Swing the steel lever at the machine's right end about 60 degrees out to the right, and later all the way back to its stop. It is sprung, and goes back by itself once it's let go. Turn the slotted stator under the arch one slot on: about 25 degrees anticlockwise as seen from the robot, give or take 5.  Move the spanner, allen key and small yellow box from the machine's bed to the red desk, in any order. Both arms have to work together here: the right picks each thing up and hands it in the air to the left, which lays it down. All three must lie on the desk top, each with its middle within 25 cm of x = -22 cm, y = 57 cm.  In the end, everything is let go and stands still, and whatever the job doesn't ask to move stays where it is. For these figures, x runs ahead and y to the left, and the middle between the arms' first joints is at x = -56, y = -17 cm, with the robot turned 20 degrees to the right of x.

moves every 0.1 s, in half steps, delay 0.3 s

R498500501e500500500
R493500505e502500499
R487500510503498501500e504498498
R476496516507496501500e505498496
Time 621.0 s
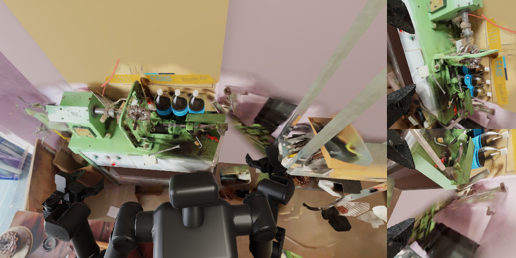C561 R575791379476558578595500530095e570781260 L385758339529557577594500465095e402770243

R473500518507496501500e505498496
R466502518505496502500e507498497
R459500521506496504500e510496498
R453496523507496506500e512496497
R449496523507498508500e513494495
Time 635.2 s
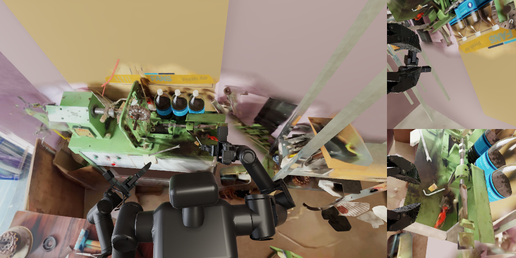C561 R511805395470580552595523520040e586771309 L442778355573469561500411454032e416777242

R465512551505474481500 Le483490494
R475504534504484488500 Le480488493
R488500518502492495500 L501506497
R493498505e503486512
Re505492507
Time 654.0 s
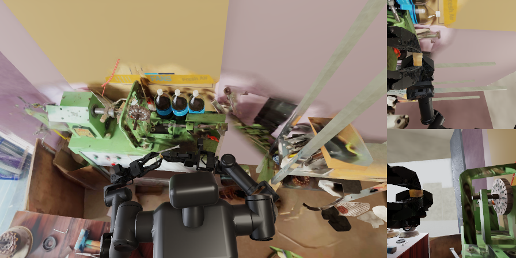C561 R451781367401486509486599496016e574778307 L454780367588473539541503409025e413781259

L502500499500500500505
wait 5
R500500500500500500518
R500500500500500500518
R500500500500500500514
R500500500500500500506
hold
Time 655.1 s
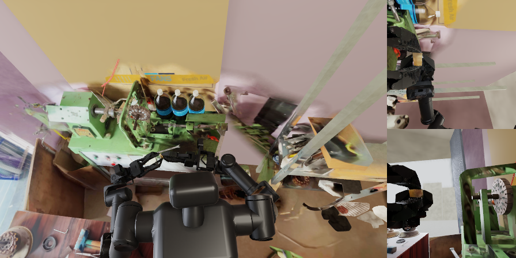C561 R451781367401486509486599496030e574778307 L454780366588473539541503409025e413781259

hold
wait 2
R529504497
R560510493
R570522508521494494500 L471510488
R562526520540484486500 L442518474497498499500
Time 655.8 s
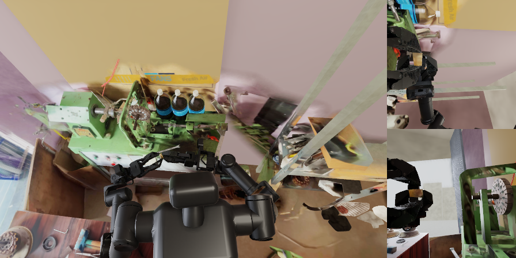C561 R453780366401486509485599496033e576776309 L454780366588473539541503409025e413781258

R537518543553480481500 L403530464483482500500
R518512549559478480500 L384536454472468500500
R505508545559476480500 L374542445461458499500
R504510546561476480500 L375544443456454498500
R504508546562476482500 L376542438454454499500
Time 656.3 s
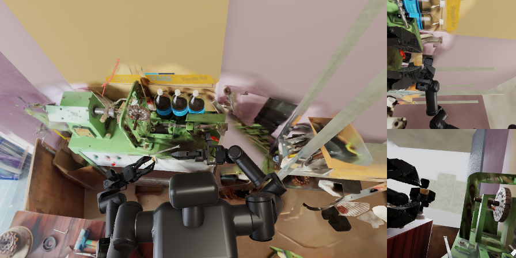C561 R465787371401499489495594533033e581767320 L435786359580478555554490417025e411775246

R505508543560476482500 L376540438454452497500
R504510542559476480505 L376540438454452499500e524434410
R504512542559476480505 L378540437456452498500e526436425
R504512542559476480505 L376536438456452498500
R504514542559476480500 L379538437456454498500
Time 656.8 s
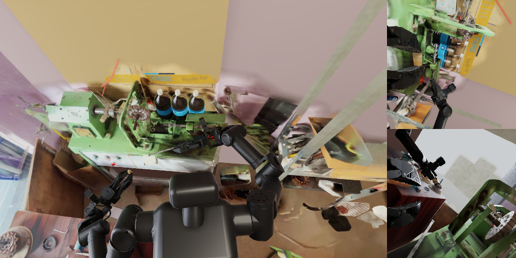C561 R466791380406523475497569573034e578757334 L406796347553502585580463452025e411761224

R504512542559474480500 L382538433456454498500
R504512542559474480500 L387540429458454498500
R504514542560476482500 L391542423459458499500
R505516539560476482500 L392544421459458499500
R495544526555476482500 L393544418461458499500
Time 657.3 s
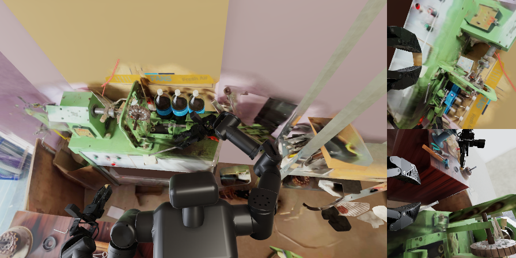C561 R467796390418552475486523596038e575748342 L375806331513536592587451506025e415748211

R486568519549480482500 L400544418462460498500
R479572502532486487500 L402548412462460498500
R481560497520490492500 L404548412463460500500
R490534497509496496500 L406548411465462499500
R498514496e495514493 L406548413466462496500
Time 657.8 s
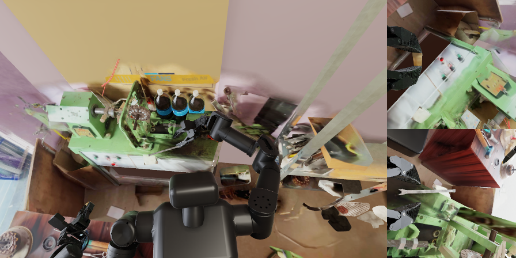C561 R465808397431572490467481593038e572745344 L347821307480570569572462558025e412742209

Re498510494 L406548413465462499500
L406548413465462499500
L411546418467464498500
L409546420467464498500
L433536441475472497500
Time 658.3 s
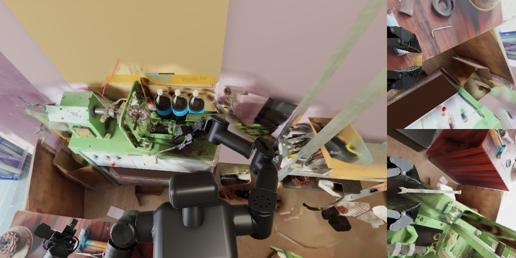C561 R464811397432573491466479592038e570747344 L327833285465586537548483586025e405743213

L455526462484480498500
L478512483494490500500e490516519
L494502500e499512509
L498498505
L495498504
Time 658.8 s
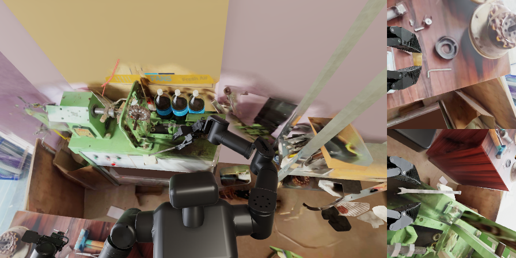C561 R464811397432573491466479592038e570747344 L312841270461591511528501596025e396746221

L497498503
L497498503
L497498503
L497498503
L497498503
L497498503
L497498503
L499498503
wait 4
R491518499495500498500 L494528500
R482534499490502497500 L490558502
R475548497488502496489 L493586505
R474552493485502495489 L494594507
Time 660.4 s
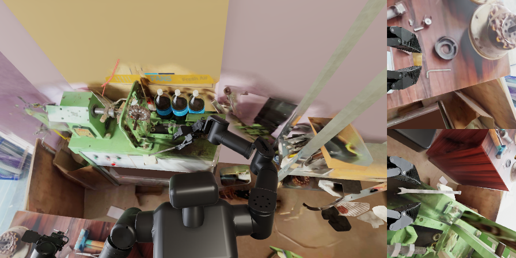C561 R463813397433573490466482592038e567748344 L311844271460591511527500596025e396749224

R478546494490502496491 L498574505
R483538496 L503552503
R490530497 L502524504499500498517
R496524500 L503510501499500498517
R498512501 L499500503500500500514
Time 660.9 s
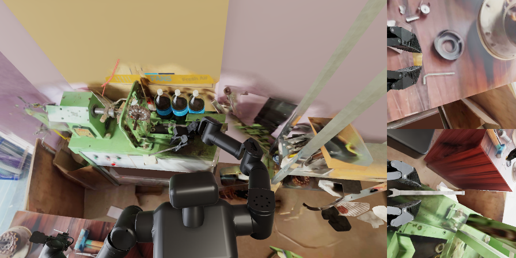C561 R458823396434574485467489594028e558750345 L309861271460591511527500596025e394754229

R501506502 L502502499500500500506
R501502502500500500471 L504472498
R501502502500500500471 L507444497
R501502502500500500480 L511402495500504500500
R500502500500500500490 L520378496
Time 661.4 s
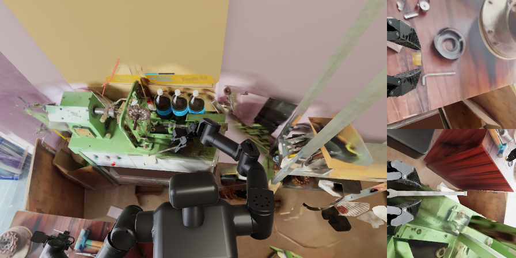C561 R457825396434574485467490594015e556751344 L310858272461591511527500596041e395752228

R510476503500500500490 L540386525502524506500e535472449
R519452503500500500490 L561408555504542509500e537476453
R526414494507504501490 L582434579506552509500
R529390482512506502490e599458505 L587444588506560509500
R515402436522508502490e608470489 L595454586503562507495
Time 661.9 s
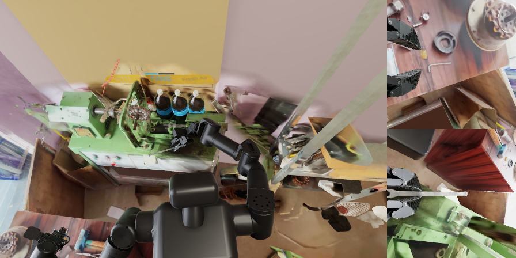C561 R459820395435574485468490594011e562749344 L320833280461590521547499588041e399744218

R507428406532514500490 L595456585504560509495
R496444372533512502490 L595456586504560509494e500468485
R493450371529512501490 L597456586503560507500e491470493
R485454409520508501490 L598456588505560507500
R477456443512502502490 L595454586506562509500
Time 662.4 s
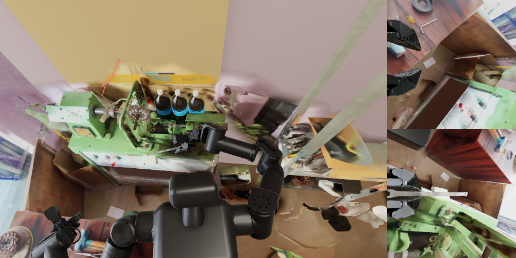C561 R461801377434575511480468593011e578746342 L342821304472585544586501552036e400735212

R484472481505500502490 L601456578504562509500
R490486491 L605456574503562507500
L608454570503562507495e468474517
L609454566504562509495e466480522
L612452565506560509500
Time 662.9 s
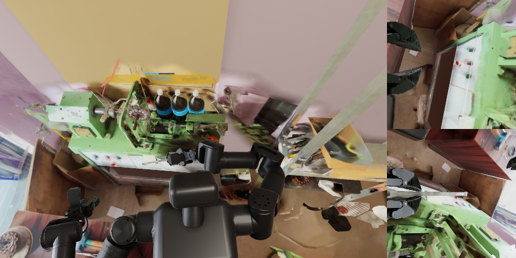C561 R459795366434573518482461590011e579748340 L365810323492581558600506505035e395727214

L615454559506562509500
L617454554506562509500
L619454549504560509500
L621454548504560509500
L619452549506562509500e445500578
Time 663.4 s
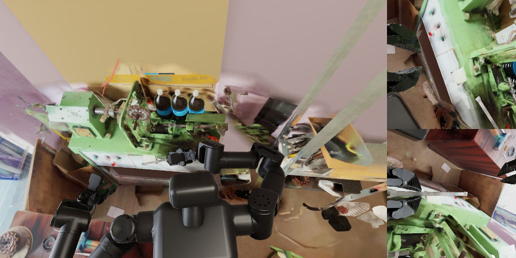C561 R458794367434573518482461590011e579748340 L396796341520579558584517449031e383721224

L617452550506562510500e445504593
L618448551508560510500
L610460548507558508500
L599474546506556509500
L563502533503540507500
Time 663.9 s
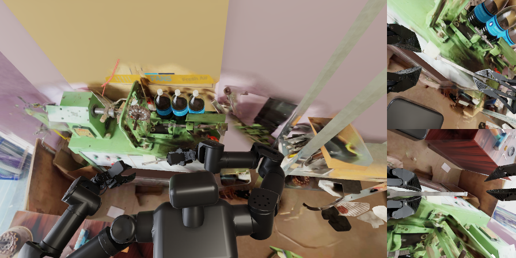C561 R458794367434573518482461590010e579748340 L423785352541579547549524416031e372719242

L537522522502526506500
L512526504498512501500
L506514498
L498506496
L498504496
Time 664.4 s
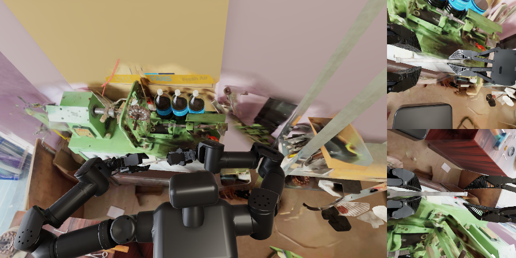C561 R458794367434573518482461590010e579748340 L438785359550579535519530406031e365717262

L498504496
L499504498
L499504498
L499504498
L498504496
L498504496
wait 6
L509514507
L519528514
L526538515
L526542517
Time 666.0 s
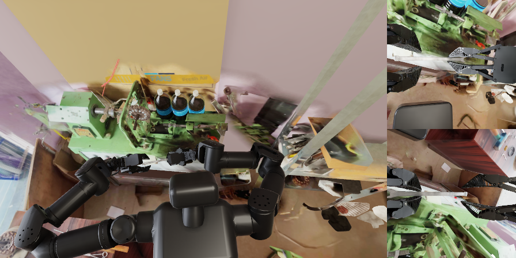C561 R458794367434573518482461590010e579748340 L439787360550579535519530406031e365716266

L522534513
L516524507
L508512503500500500469
L504504500500500500469
L504500498500500500478
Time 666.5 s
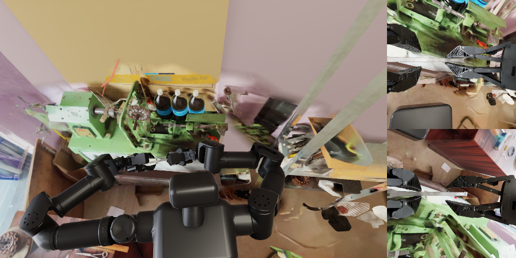C561 R458794367434573518482461590010e579748340 L443794364550579535519529406031e365716273

L502500499500500500491
L502500499500500500491
L502498499500500500491
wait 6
R500500500500500500526
R500500500500500500526
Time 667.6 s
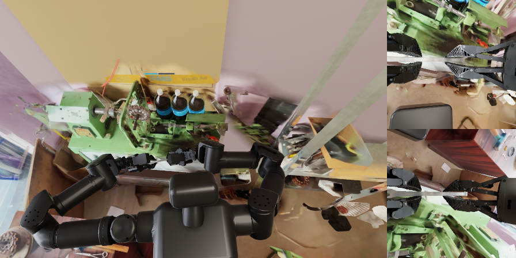C561 R458794367434573518482462591010e579748340 L443795364550580535519529406010e365716275

R500500500500500500522
R500502500500500500509
hold
hold
hold
hold
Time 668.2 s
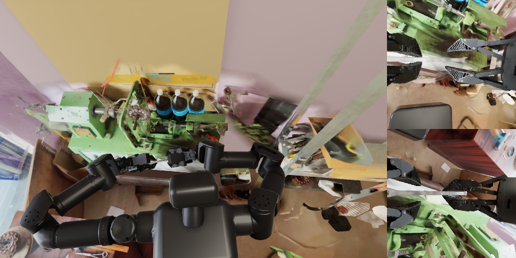C561 R458794367434573518482461590034e580748340 L444795363550579535519529406010e365716274

R519476492
R533450485
R553414481503500501516 L470500495
R568398477503500501516 L439500488
R560414484503500501531 L401508475498482496491
R547440494503500501524 L384512463498468494491
R524474497500500500517 L385522451495448493491
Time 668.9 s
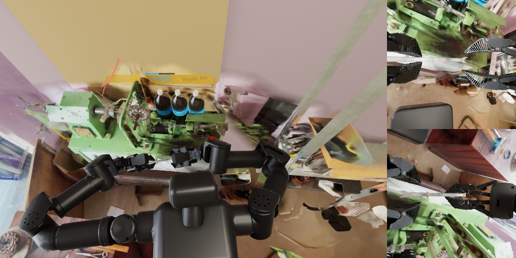C561 R469779362434573518482462591049e586744339 L436794362550579536520530407010e366717264

R511492500502502499507 L399524448494436491491
R504502498e504484505 L411524441495434487491
Re506482504 L410524444495434489491
R504498505 L410526444495434489491e564528403
L411522445497434488491e569538414
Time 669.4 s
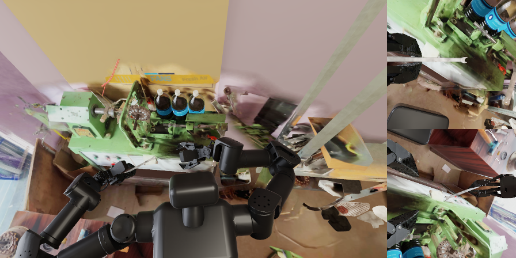C561 R473773361434573519482461590069e591740338 L408798351533577555564525427010e375720238

L411520450497432488491
L411520450497434488491
L411522450498434490491
L403528447498432490491
L401530447497434488491e561576480
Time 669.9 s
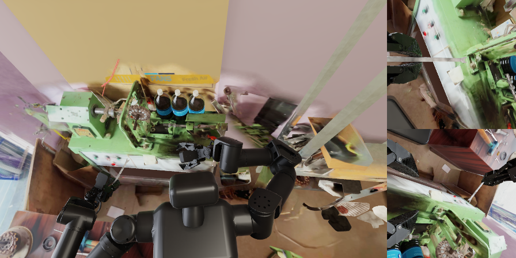C561 R473773361434573519482461590069e591738339 L387803339507577564594516471010e388727220

Re506486504 L398534446497434488491e558588494
Re506484504 L394534450500432489491
R502498504 L390538447501432491491
L389544446501434491491
L392548447500436489491
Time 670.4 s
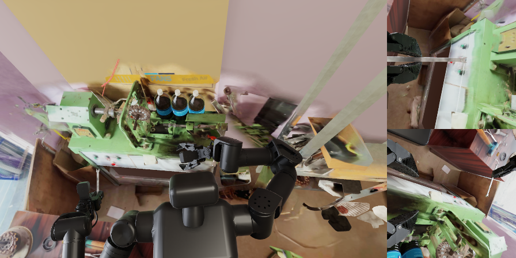C561 R474773361434573519482461590069e591737339 L361812324476580555595508530010e401744216

L391552445500436489491e516580560
L392552447500438489491e508574568
L395554450502438488491
Re503488503 L394552450502438488491
Re503486503 L394552450502438488491
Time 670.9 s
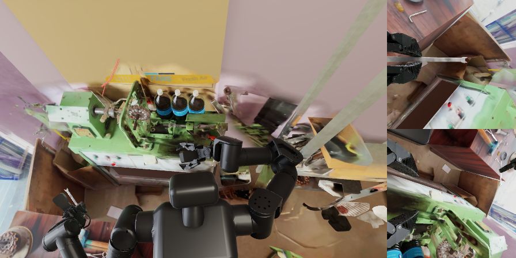C561 R474773361434573519482461590069e592736339 L332825308456584533563503577010e406761227

R502498504 L394552452501440491491
L417568467501454493491
L439584482501470493491
L470596495500486494491
L484594502
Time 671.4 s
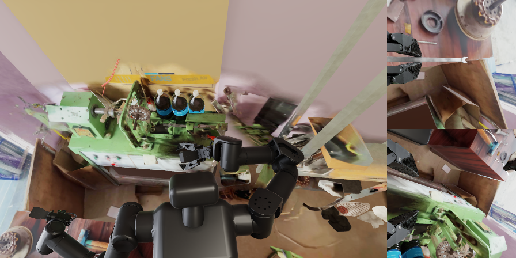C561 R474773361434573519482461590069e592735340 L306839294451587508516500599010e401770244

L498574505
L501550502
Re503490503 L501522502500502500517
Re503490503 L503506501500502500517e505506507
L503502501500502500515e507506506
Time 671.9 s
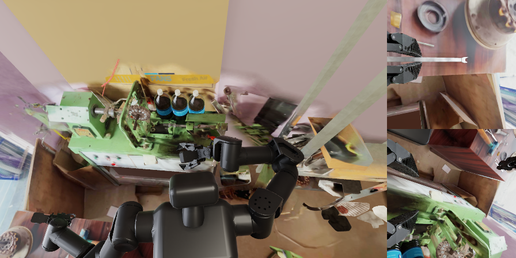C561 R473773361434573519482461590069e592734340 L300859294453588505510500599011e397771253

L504502505502500499506
L503502503
hold
hold
hold
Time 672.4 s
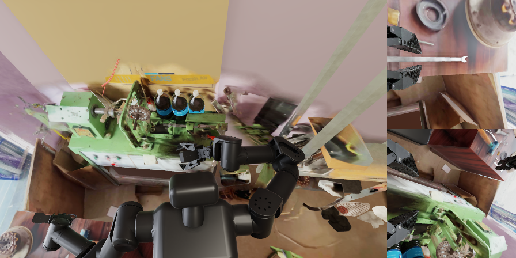C561 R474773361434573519482461590069e593734340 L301859294453588505511500599025e398771253

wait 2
L504472500
L506444500
L506408498501500502532
L513388495501500502532
L507404497501500502538
L503432497501500502523
L502468499501500502513
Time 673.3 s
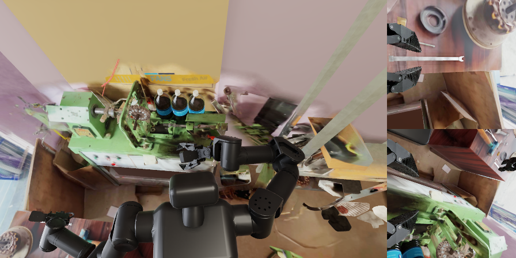C561 R474773361434573519482461590069e593734340 L304841294453588505511500599052e399772251

L498488501501498502505
hold
hold
hold
hold
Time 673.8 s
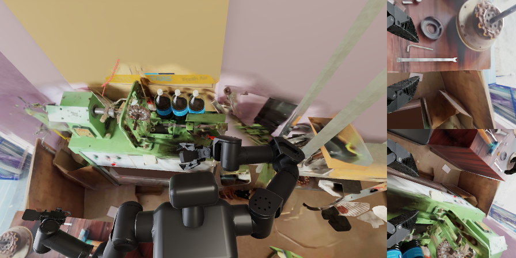C561 R474773361434573519482461590069e593734340 L304835294452588505511500599070e400772250

hold
hold
hold
hold
hold
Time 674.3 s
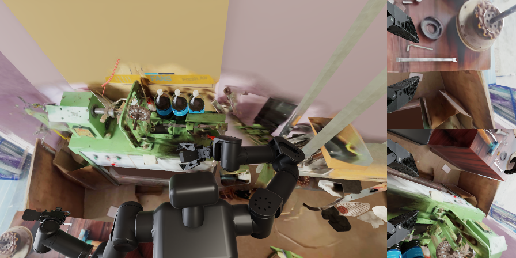C561 R474773361434573519482461590069e593734340 L304835294452588505510500599070e400772250

hold
hold
hold
hold
hold
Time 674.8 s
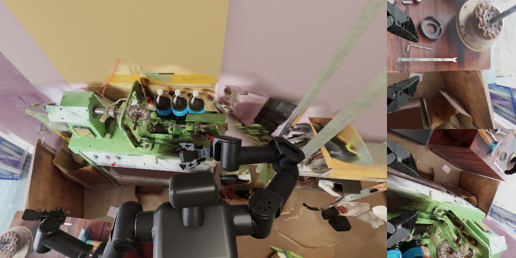C561 R474773361434573519482461590069e593734340 L304835294453588505510500599070e400772250

done
